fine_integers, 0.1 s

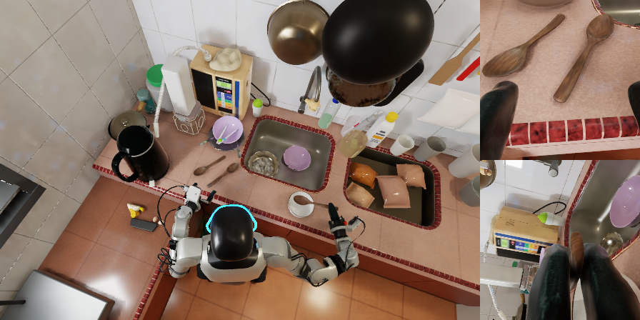R 190 -401 123, 99 11 -10, -7 -28 -96, 5. L 285 128 74, 84 -39 -39, -42 -91 1, 72. Camera -120 -9 1120, 47 -2 -88, -1 -100 2
18982,-40125,12316,-15305,10354,-12740,550,28549,12830,7385,23766,-5080,15732,7229

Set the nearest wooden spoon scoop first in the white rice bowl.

18268,-40617,12145,-15533,10609,-12734,0,28533,12817,7362,23772,-5080,15710,7280
